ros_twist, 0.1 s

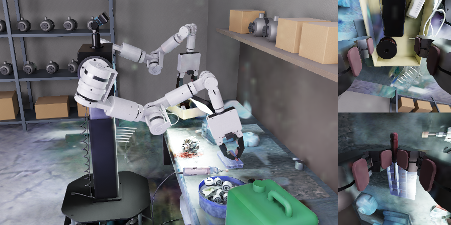R 706 -284 72, 35 4 -94, -94 7 -35, 16. L 565 422 236, -5 13 -99, -95 -32 0, 102. Camera 134 -1829 914, 13 93 -34, 99 -14 0

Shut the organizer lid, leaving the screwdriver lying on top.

right_twist: {linear: {x: 0.008, y: 0.033, z: -0.022}, angular: {x: 0.09, y: 0.07, z: 0.05}}
right_gripper: {position: 0.015}
left_twist: {linear: {x: 0.000, y: 0.000, z: 0.000}, angular: {x: 0.00, y: 0.00, z: 0.00}}
left_gripper: {position: 0.102}
